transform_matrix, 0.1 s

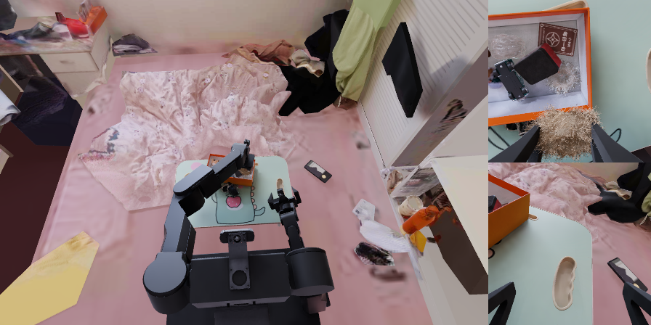R 442 -222 101, 94 1 -34, 12 -95 29, 99. L 568 -53 134, 4 -12 -99, -29 -95 11, 38. Camera -150 -9 1304, 54 -3 -84, -7 -100 -1
right matrix: 0.317 0.119 0.941 0.442 0.316 -0.949 0.014 -0.222 0.894 0.293 -0.338 0.101; gripper: 0.099
left matrix: 0.956 -0.290 0.043 0.568 -0.283 -0.951 -0.124 -0.053 0.077 0.107 -0.991 0.134; gripper: 0.038

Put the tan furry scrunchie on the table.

left matrix: 0.933 -0.357 0.041 0.536 -0.349 -0.928 -0.133 -0.058 0.085 0.110 -0.990 0.132; gripper: 0.032
